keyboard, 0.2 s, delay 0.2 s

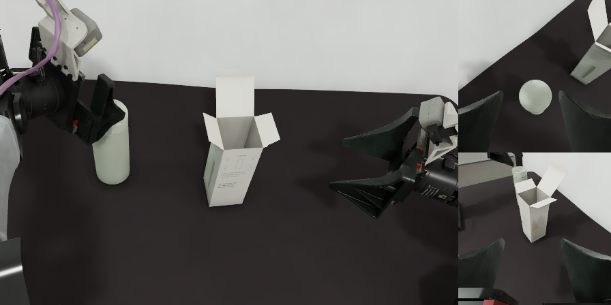R 256 478 368, -93 5 37, 37 1 93, 87. L -117 478 445, 59 33 74, 77 3 -63, 86. Camera 687, 13 79 60, 99 -17 0

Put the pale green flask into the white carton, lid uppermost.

L> d2 f6 w1
